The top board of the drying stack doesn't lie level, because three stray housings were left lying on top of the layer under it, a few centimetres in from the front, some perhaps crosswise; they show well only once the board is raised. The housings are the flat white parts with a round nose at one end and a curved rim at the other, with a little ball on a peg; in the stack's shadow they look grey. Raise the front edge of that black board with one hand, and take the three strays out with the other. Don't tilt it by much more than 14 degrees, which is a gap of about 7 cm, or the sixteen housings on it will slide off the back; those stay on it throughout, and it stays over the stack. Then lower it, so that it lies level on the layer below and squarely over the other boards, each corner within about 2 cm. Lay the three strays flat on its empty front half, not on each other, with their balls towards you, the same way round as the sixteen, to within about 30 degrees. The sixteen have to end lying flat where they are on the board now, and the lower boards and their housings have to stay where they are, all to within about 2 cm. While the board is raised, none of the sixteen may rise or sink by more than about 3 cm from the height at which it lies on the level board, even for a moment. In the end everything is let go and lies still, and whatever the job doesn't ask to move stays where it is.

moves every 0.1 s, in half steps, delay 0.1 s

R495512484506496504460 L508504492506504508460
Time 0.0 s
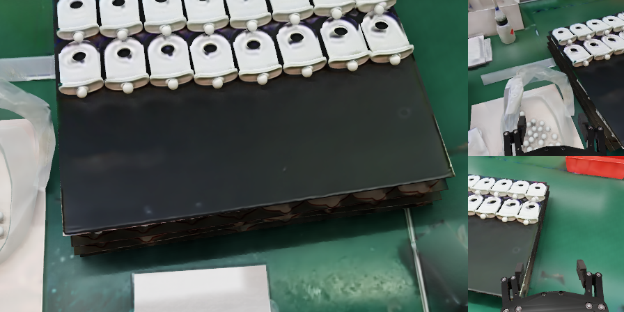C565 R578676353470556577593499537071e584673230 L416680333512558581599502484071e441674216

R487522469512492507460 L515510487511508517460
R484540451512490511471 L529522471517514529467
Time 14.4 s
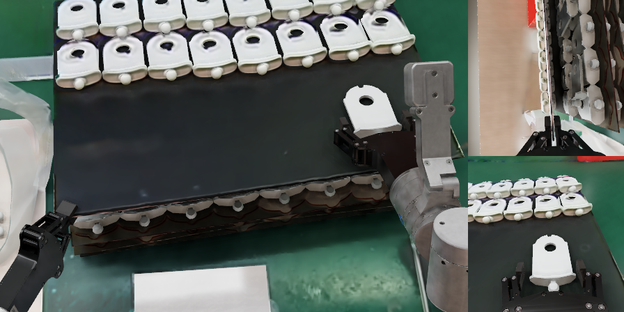C565 R540689352486554583599502515070e587672228 L450693325537518591503598480004e441668189

R469480428518492505500
R454502406518488503500
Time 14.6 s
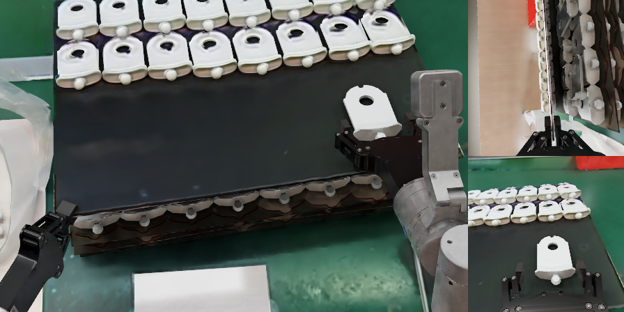C565 R538686348484549586599503516070e589671224 L450693325537518591503598480004e441668189

R449510399520486503500
R443518401522484505500
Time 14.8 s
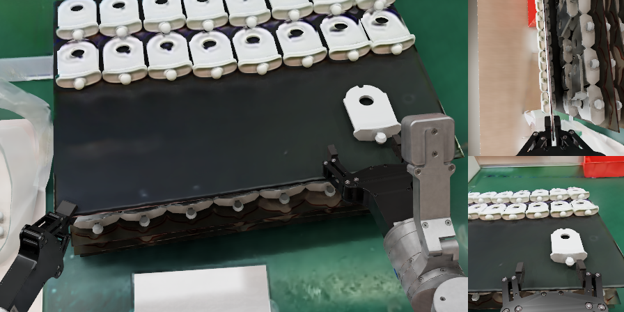C565 R532685337479539590598503522070e594667214 L450693325537518591503598480004e441668189

R442524407522484505500
R437542437520486503500e498488464
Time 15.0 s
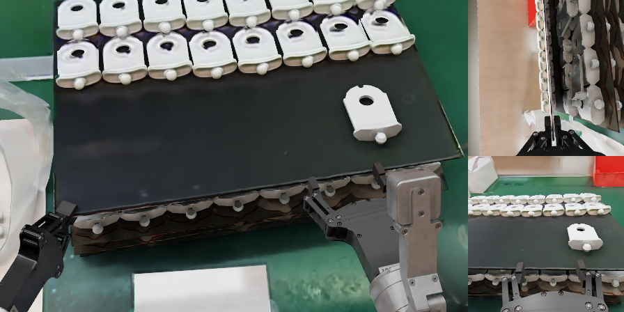C565 R526686328473529592596503527070e597664208 L450693325537518591503598480004e441668189

R432556465518488503500e475508489
R432562493518490505500
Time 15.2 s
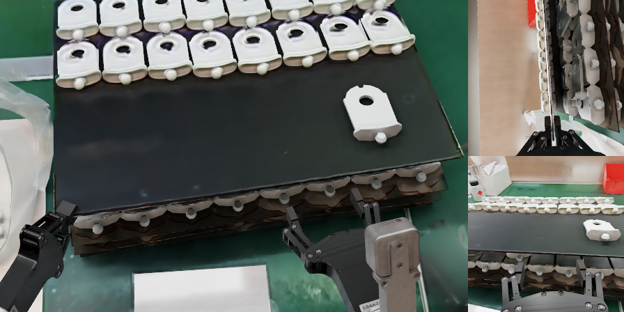C565 R519691323469522592595502532070e596664206 L450693325537518591503598480004e441668189

R434560509518490505500
R445548515516492503500
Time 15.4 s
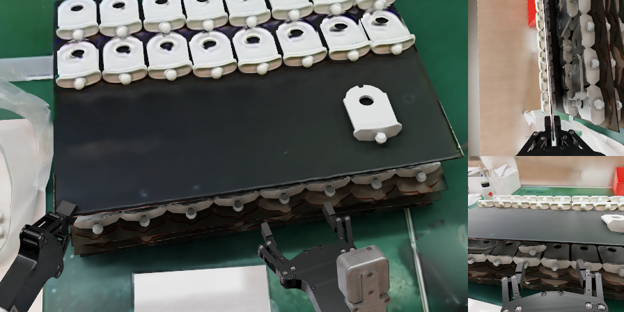C565 R512698323465516592593501536070e592667208 L450693325537518591503598480004e441668189

R455536514512494503500
R477516511506498502500
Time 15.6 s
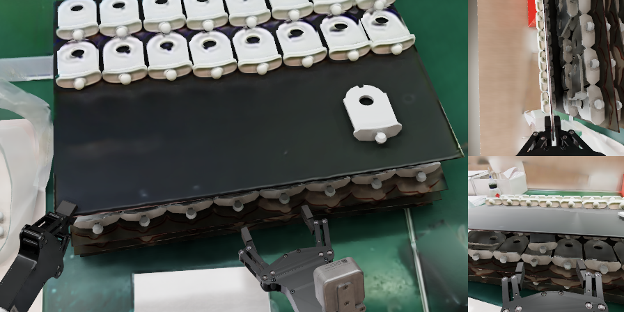C565 R508702324462512592593500538070e589669211 L450693325537518591503598480004e441668189

R492502508
R500496506
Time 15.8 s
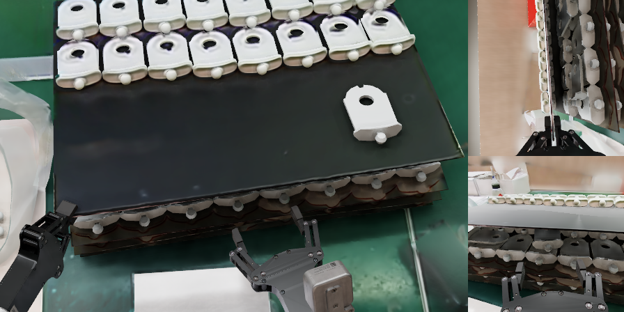C565 R507703325462511592593501538070e587669212 L450693325537518591503598480004e441668189

R500498504
R500496504
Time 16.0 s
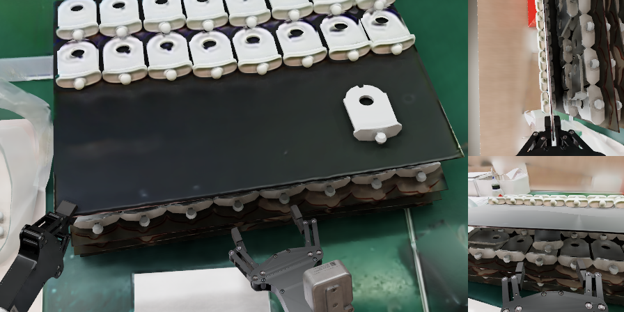C565 R507703325462511592593501538070e587669212 L450693325537518591503598480004e441668189

R500496504
R500496504
R500498502
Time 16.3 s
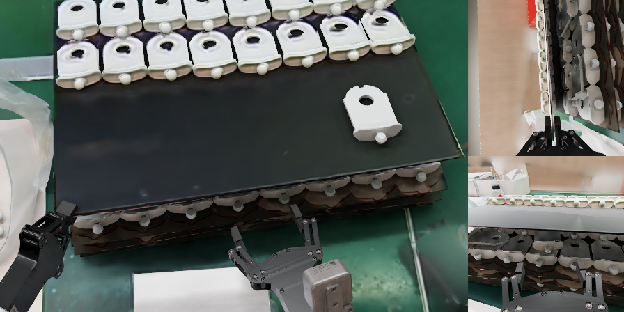C565 R506703325462511592593501538070e587670212 L450693325537518591503598480004e441668189

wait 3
R493502520496500498500
R484504539490498496500
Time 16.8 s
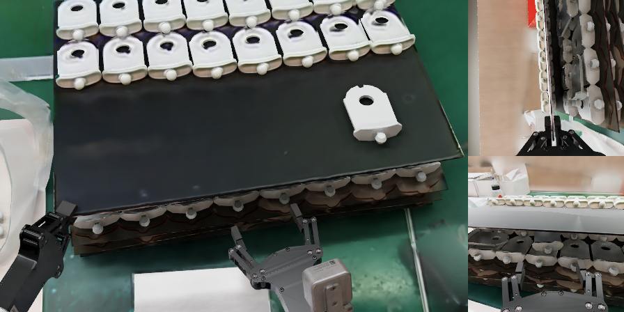C565 R506703326462512592593500538070e586670213 L450693325537518591503598480004e441668189

R477502561488500495500
R475498571486500493500
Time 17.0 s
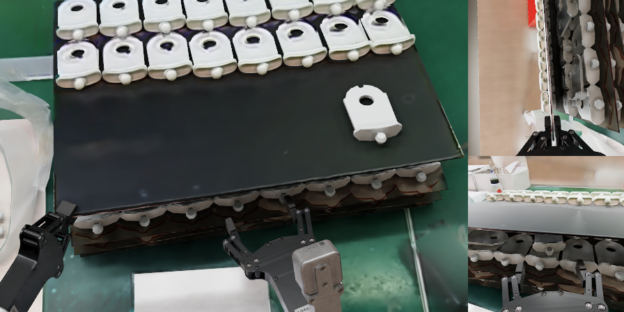C565 R504704330462517591592500538070e585671216 L450693325537518591503598480004e441668189

R475500567490500496500
R479498561
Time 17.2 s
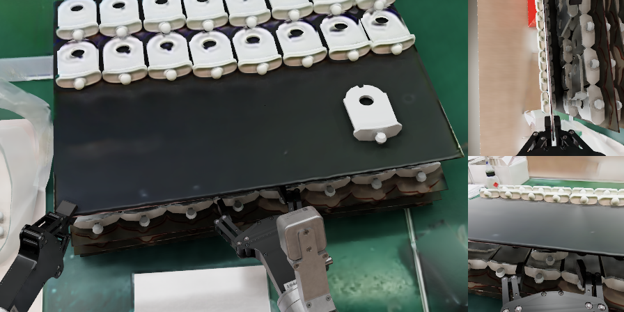C565 R501704338462522590592500539070e581673221 L450693325537518591503598480004e441668189

R484508545
R486508533
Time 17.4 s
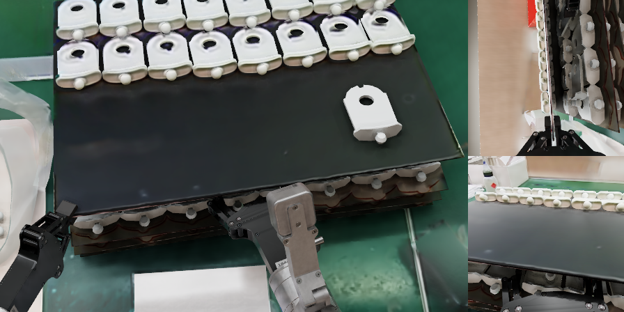C565 R499705342463523590592500539070e578674225 L450693325537518591503598480004e441668189

R491510526
R493508522
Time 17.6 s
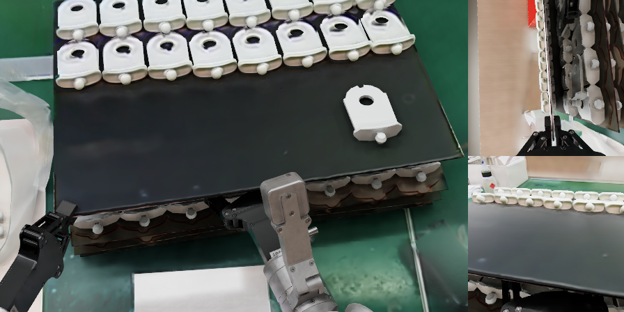C565 R498706345463523590592500539070e576675227 L450693325537518591503598480004e441668189

R497504514
R500502506
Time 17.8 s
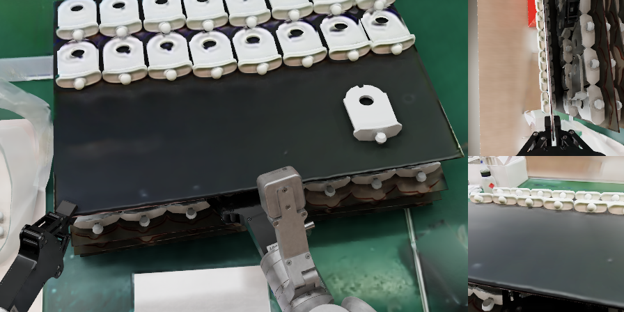C565 R497707346463522590592499539070e576675228 L450693325537518591503598480004e441668189

hold
hold
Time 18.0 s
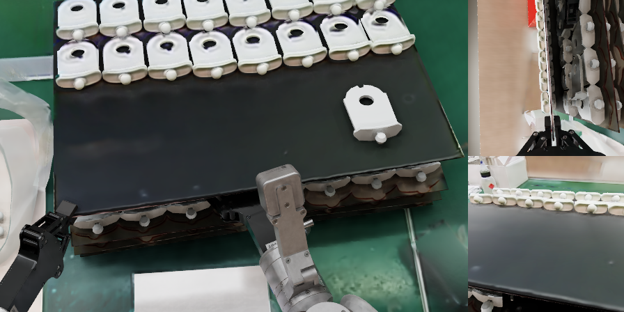C565 R497707346463522590592499539070e575675229 L450693325537518591503598480004e441668189

R502500500500500502470
R502500500500500502470
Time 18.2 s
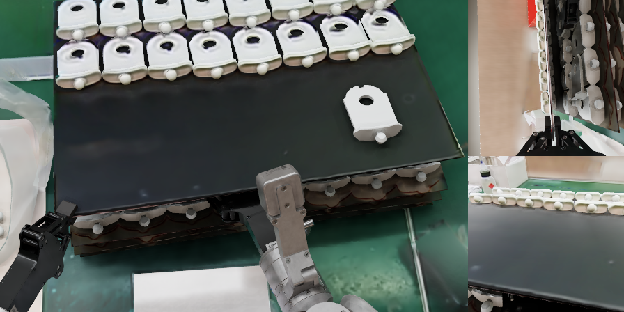C565 R497707346462522590592500539066e575675229 L450693325537518591503598480004e441668189

R502502500500500500479
R500502500500500500485
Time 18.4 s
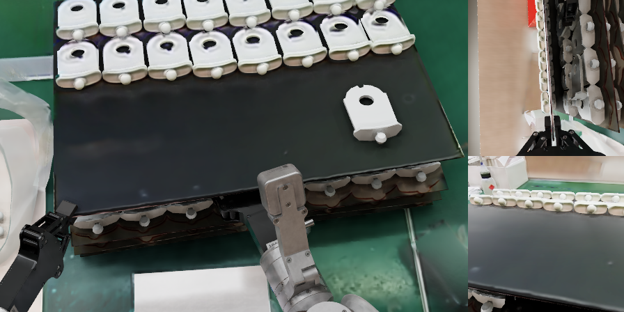C565 R497706347462522590592500539057e575675229 L450693325537518591503598480004e441668189

R500502500500500500485
R500502500498500500485
hold
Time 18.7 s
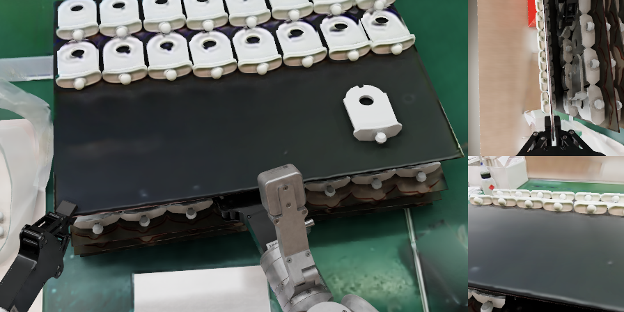C565 R497706347462522590592500539057e575675229 L450693325537518591503598480004e441668189

hold
hold
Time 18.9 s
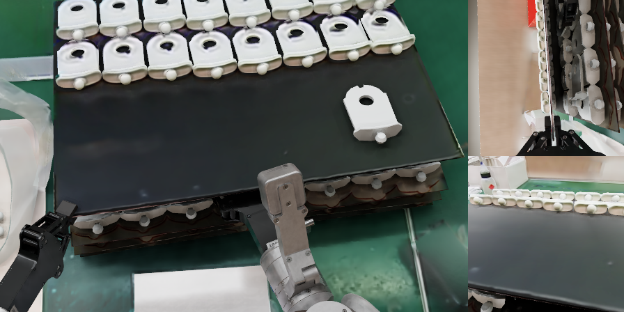C565 R497706347462522590592500539057e575675229 L450693325537518591503598480004e441668189

hold
R500486496
R500470494
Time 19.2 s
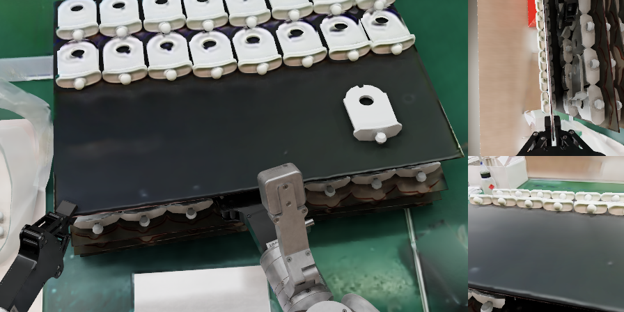C565 R497706347462523590592500539057e575675229 L450693325537518591503598480004e441668189

R508470462
R515478431
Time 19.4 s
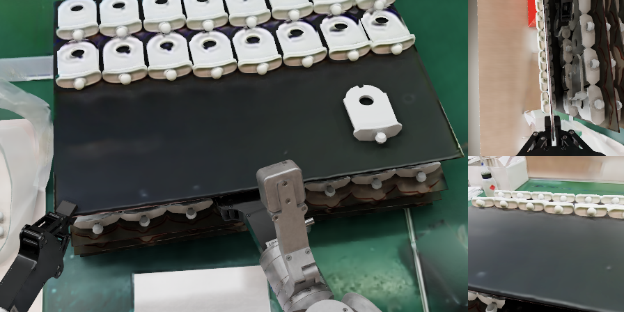C565 R498702344463523590592501538057e577674226 L450693325537518591503598480004e441668189

R533492399500490498490
R548492386500480500490
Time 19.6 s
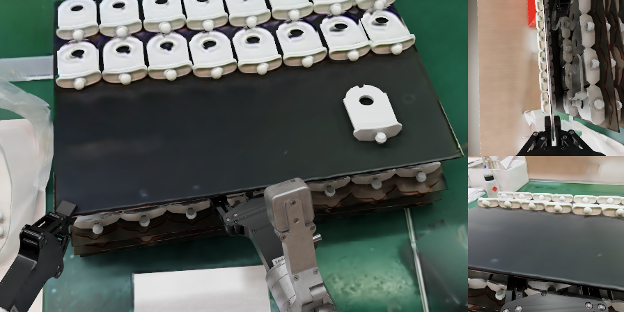C565 R500701335460522589591501540057e583672220 L450693325537518591503598480004e441668189

R562494383500478498490
R568492383498478496490
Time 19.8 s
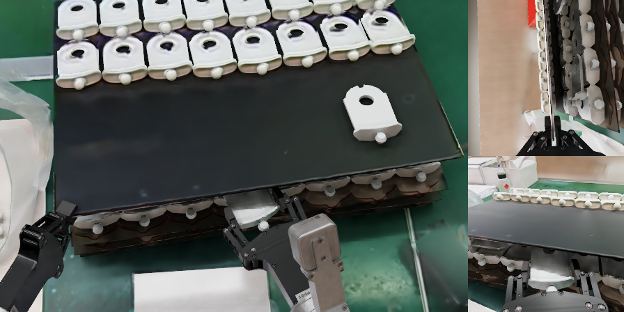C565 R506699324454522586588501547057e594667213 L450693325537518591503598480004e441668189

R556452419490492494490
R544414452482510491490
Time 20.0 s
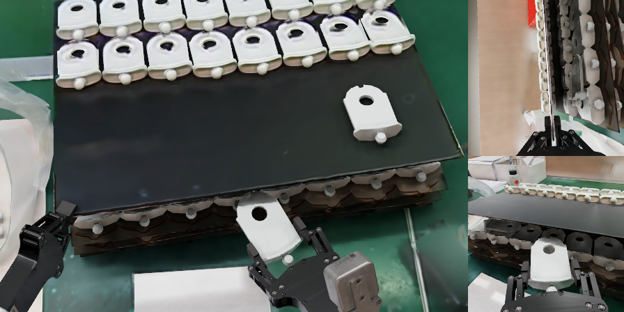C565 R513697315451527583586500551057e602661208 L450693325537518591503598480004e441668189

R525408517482522493490e469508472
R515436563480526493490e418550506
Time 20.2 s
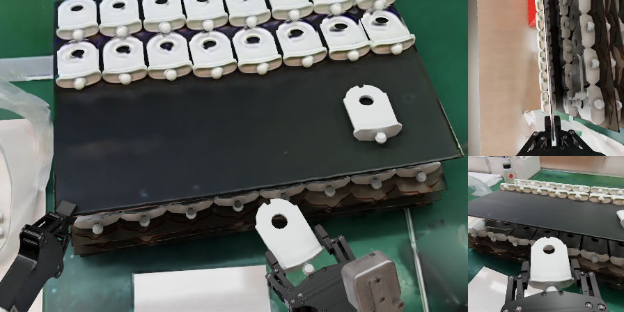C565 R516689314458536584589500545057e601661205 L450693325537518591503598480004e441668189

R507462604484530495490
R500476624488528497490
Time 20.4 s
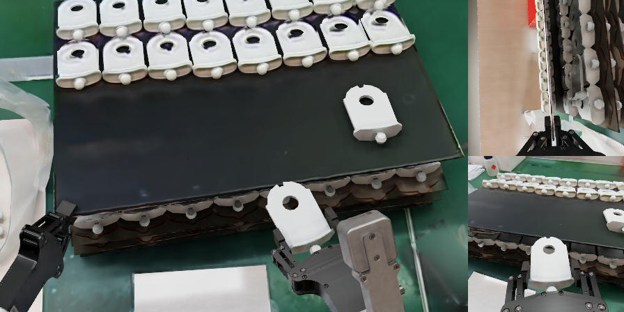C565 R517687323469544584594500535057e591667209 L450693326537518591503598480004e441668189

R500490630488526497490
R500490630488526495490
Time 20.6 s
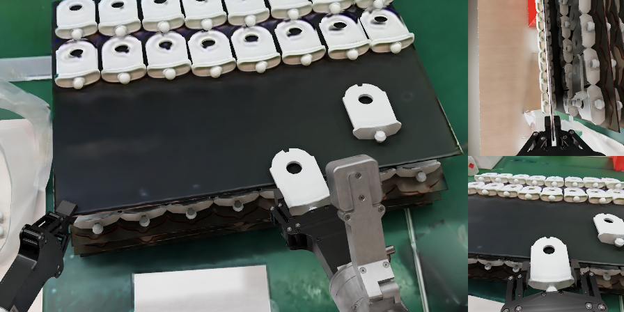C565 R518688335477549584596499526057e580672217 L450693326537518591503598480004e441668189

R497496604492520498490
R494500580496514500490
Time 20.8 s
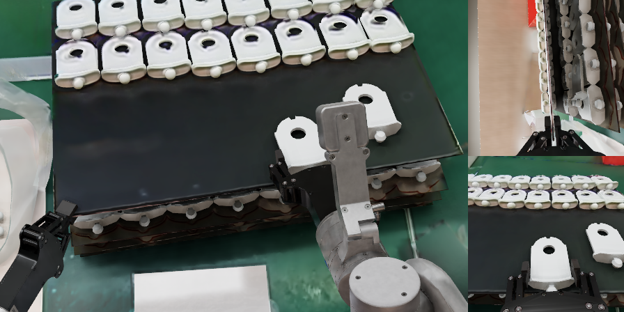C565 R518689346485553583598499519057e571675226 L450693326537518591503598480004e441668189

R500516538498508498490
R499518512e517500519
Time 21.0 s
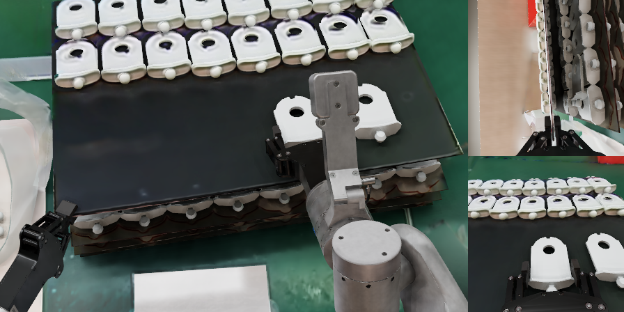C565 R518691351488554583599498516057e568675230 L450693326537518591503598480004e441668189

R500512500e526500509
hold
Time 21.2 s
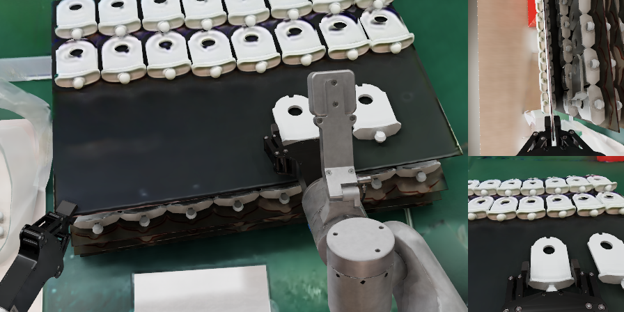C565 R518692351488554583599498515057e569675231 L450693325537518591503598480004e441668189

hold
hold
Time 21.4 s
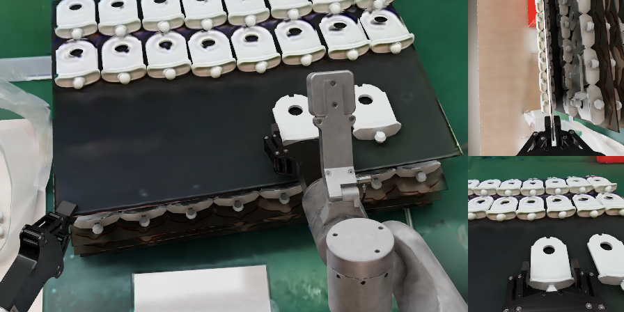C565 R518692351488554583599498515057e569675232 L450693325537518591503598480004e441668189

hold
R500502500500500500515
R500500500500500500515
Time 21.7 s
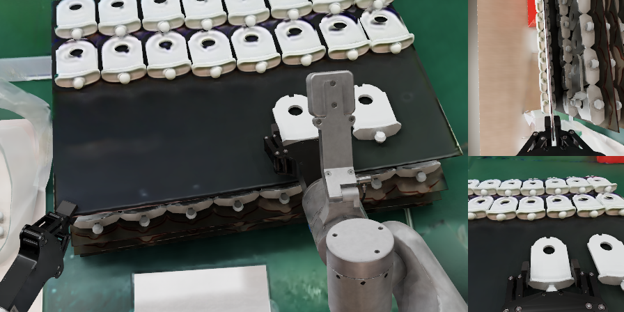C565 R518692351488554583599498515058e569675232 L450693325537518591503598480004e441668189

R503482486500500500512
R503460472e516498493
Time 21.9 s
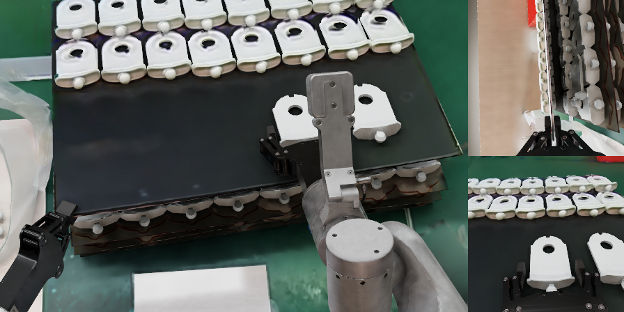C565 R518691350489554583599497515070e570675231 L450693325537518591503598480004e441668189

R479468443508490506500e547494470
R458484424518480509500
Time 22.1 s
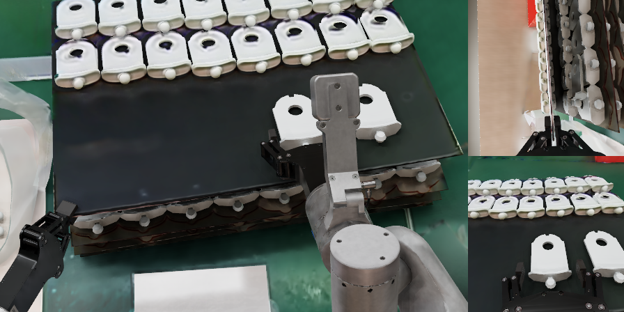C565 R516686346485552584598500517070e574675229 L450693325537518591503598480004e441668189

R446508405520474507500
R445514401520472507500
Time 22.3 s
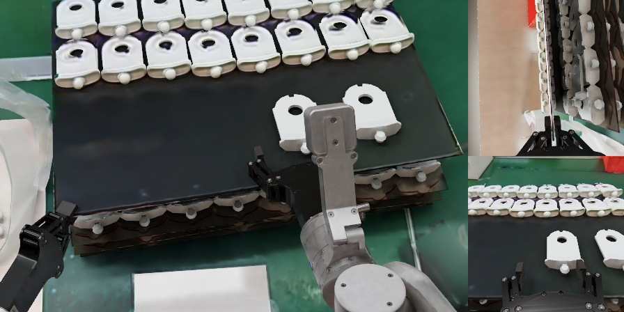C565 R511686337476544587597501526070e581673223 L450693325537518591503598480004e441668189

R441516403518470509500
R438518405518472509500
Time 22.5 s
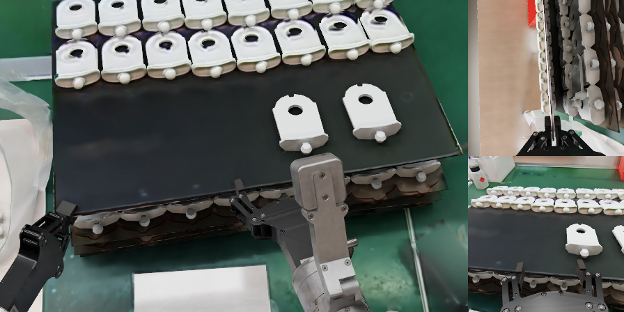C565 R505687328466537587593502536070e588671219 L450693325537518591503598480004e441668189

R429526431518474509500e521488477
R418538454518474509500e492502496
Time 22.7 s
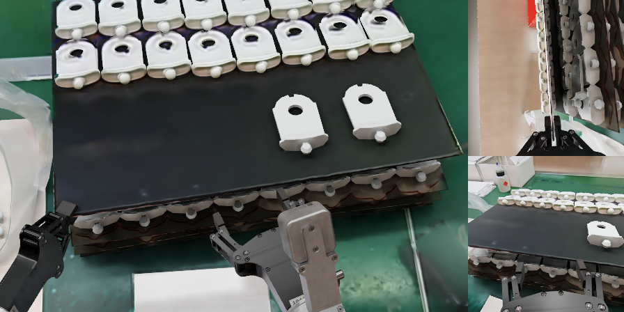C565 R497689320456529585589502545070e591669217 L450693325537518591503598480004e441668189

R415540486516480507500
R412540502514482507500
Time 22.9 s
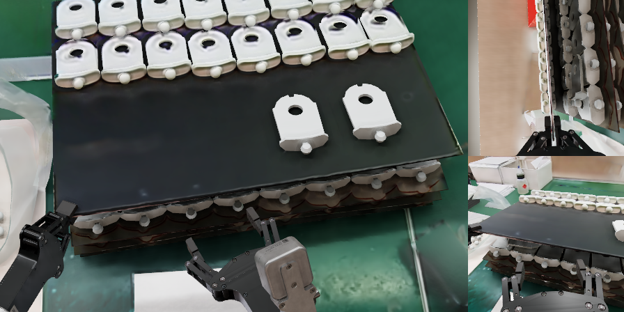C565 R489694317449524583586502552070e589670218 L450693325537518591503598480004e441668189

R409532514514484509500
R411532514514484507500
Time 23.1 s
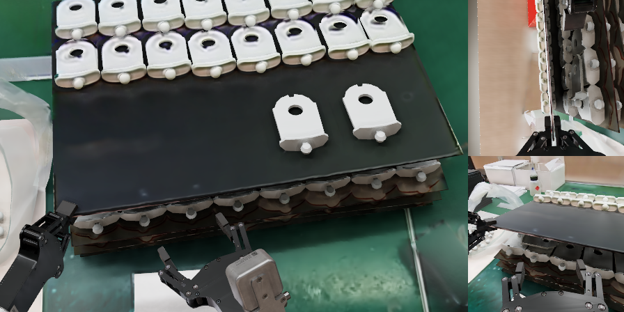C565 R481698318444518581582502557070e584672222 L450693325537518591503598480004e441668189

R421524512514486507500
R435520511512488507500
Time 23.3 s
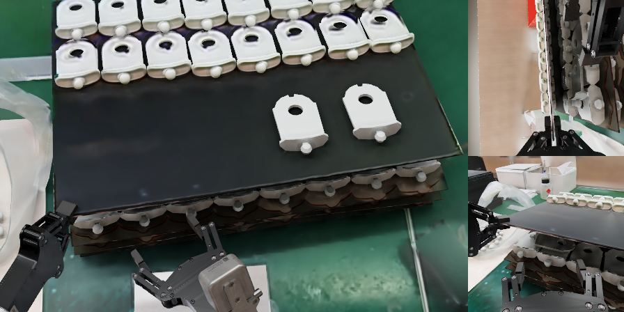C565 R473701319440513579579501561070e580674225 L450693325537518591503598480004e441668189

R464508508506492502500
R486496505
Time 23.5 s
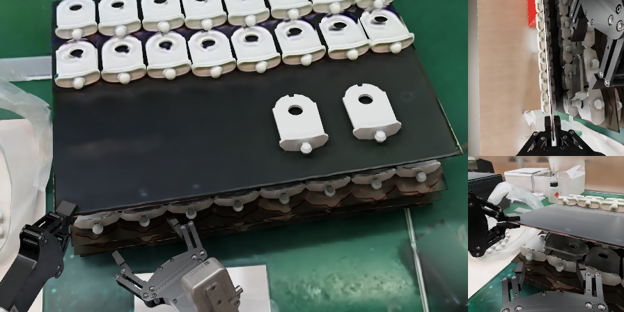C565 R469704320437511577577500563070e577674228 L450693325537518591503598480004e441668189

R496492502
R496494500
